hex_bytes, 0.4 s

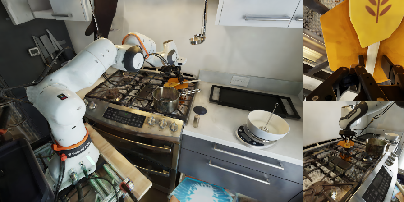R 219 595 1054, 36 93 7, -22 1 98, 33. Camera 661, -2 60 80, 100 3 0

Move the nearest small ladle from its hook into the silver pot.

8007FA7EC8008008009FD
